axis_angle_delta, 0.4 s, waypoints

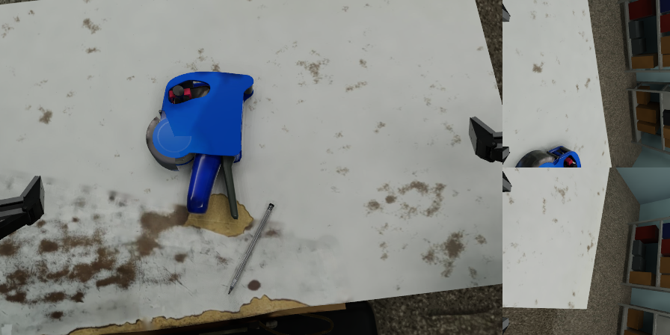R 354 -325 140, 78 23 -58, 27 -96 -2, 107. L 352 309 129, 77 -26 -58, -30 -95 4, 107. Camera 156 22 758, 24 -3 -97, -13 -99 0

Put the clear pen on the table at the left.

right position: -0.1 0.6 0.0; rotation: -0.15 0.37 0.92 11.9; gripper: 7.8
left position: -1.1 -2.5 -0.1; rotation: 0.41 0.85 -0.31 4.7; gripper: 5.7
